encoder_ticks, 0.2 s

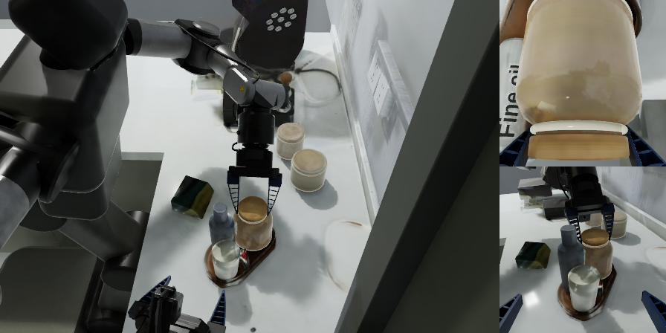R joints 17 -104 21 -85 -10 -83 -44, 266 -324 211, 25 93 -26, 97 -26 0, 100. L joints -60 44 -52 -96 -85 -56 133, 369 -64 117, -4 -70 -71, 100 -6 0, 69. Camera 373 -691 912, -1 70 -72, 100 2 0
2239,867,2291,1079,1939,1109,1547,100,1365,2545,1459,952,1082,1407,3557,69

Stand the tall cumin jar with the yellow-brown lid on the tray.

2239,867,2291,1079,1939,1109,1547,101,1369,2544,1457,954,1081,1410,3560,53
